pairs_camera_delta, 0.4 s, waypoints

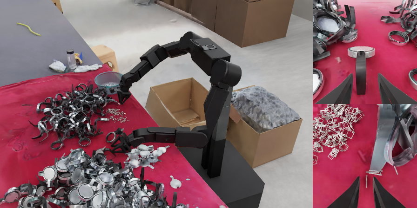R -238 -13 2167, -26 87 42, -46 -49 74, 21. L -236 244 1742, -90 42 13, -15 -58 80, 41. Camera 1233, 0 -83 -56

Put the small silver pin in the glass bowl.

R: position x=+1 y=+5 z=+4 rotation rx=+0.2 ry=+0.1 rz=-0.1 grip=-1 | L: position x=+68 y=-36 z=-72 rotation rx=+2.4 ry=+2.3 rz=-7.3 grip=-5
